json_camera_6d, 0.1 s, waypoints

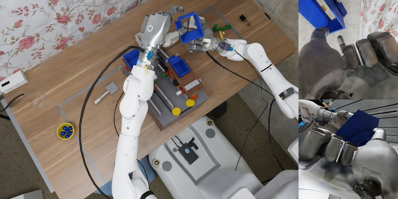R 149 -263 872, -32 -1 -95, 92 -26 -30, 58, tips -69 -128 238, -66 -200 239, -29 -143 139, -8 -143 134, 11 -149 126. L 115 -273 814, 64 -43 63, -34 -90 -27, 26, tips -63 149 220, -63 186 222, -33 153 124, -12 156 120, 8 161 112. Camera 1205, 0 -24 -97
{"right": {"position": [0.149, -0.263, 0.872], "rotation": [0.245, 0.965, -0.092, 0.916, -0.261, -0.303], "gripper": 0.058, "thumb": [-0.069, -0.128, 0.238], "index": [-0.066, -0.200, 0.239], "middle": [-0.029, -0.143, 0.139], "ring": [-0.008, -0.143, 0.134], "little": [0.011, -0.149, 0.126]}, "left": {"position": [0.115, -0.273, 0.814], "rotation": [-0.686, 0.042, 0.726, -0.341, -0.900, -0.270], "gripper": 0.026, "thumb": [-0.063, 0.149, 0.220], "index": [-0.063, 0.186, 0.222], "middle": [-0.033, 0.153, 0.124], "ring": [-0.012, 0.156, 0.120], "little": [0.008, 0.161, 0.112]}}

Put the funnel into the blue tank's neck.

{"right": {"position": [0.149, -0.263, 0.872], "rotation": [0.245, 0.965, -0.090, 0.914, -0.261, -0.309], "gripper": 0.015, "thumb": [-0.069, -0.127, 0.238], "index": [-0.066, -0.200, 0.239], "middle": [-0.029, -0.143, 0.139], "ring": [-0.008, -0.143, 0.134], "little": [0.011, -0.149, 0.126]}, "left": {"position": [0.124, -0.276, 0.824], "rotation": [-0.696, 0.050, 0.717, -0.330, -0.908, -0.257], "gripper": 0.025, "thumb": [-0.063, 0.149, 0.220], "index": [-0.063, 0.186, 0.222], "middle": [-0.033, 0.153, 0.124], "ring": [-0.012, 0.156, 0.120], "little": [0.008, 0.161, 0.112]}}
